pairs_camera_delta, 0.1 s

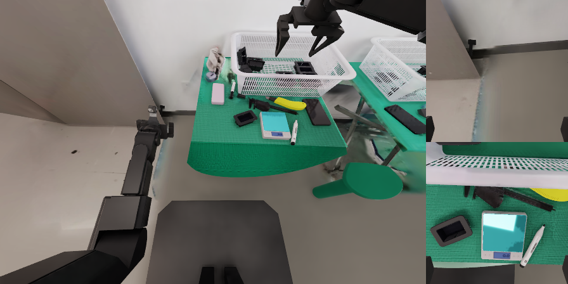R 241 -266 399, 0 36 93, 100 1 0, 99. L -251 -85 634, -10 -46 88, 99 7 15, 99. Base. Camera 460, 0 -50 -87

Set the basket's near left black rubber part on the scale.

R: position x=+0 y=+0 z=+0 rotation rx=+0.1 ry=+0.0 rz=+0.0 | L: grip=-1 | base forward=+10 left=+1 turn_left=+0.0
